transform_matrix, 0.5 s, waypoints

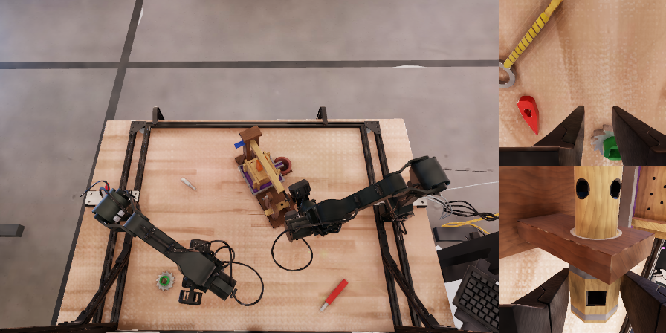R 37 -143 78, 65 27 -71, 62 34 70, 32. L -199 194 54, 3 26 -96, -99 12 0, 18. Camera -298 5 1043, 43 1 -90, 1 -100 -1
right matrix: -0.426 0.625 0.654 0.037 0.903 0.338 0.266 -0.143 -0.055 0.704 -0.708 0.078; gripper: 0.032
left matrix: -0.112 -0.993 0.032 -0.199 -0.957 0.116 0.265 0.194 -0.267 -0.001 -0.964 0.054; gripper: 0.018

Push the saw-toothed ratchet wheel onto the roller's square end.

right matrix: -0.429 0.627 0.650 0.036 0.902 0.336 0.271 -0.141 -0.048 0.703 -0.710 0.079; gripper: 0.019
left matrix: -0.120 -0.992 0.034 -0.210 -0.957 0.125 0.262 0.235 -0.264 -0.001 -0.965 0.063; gripper: 0.060
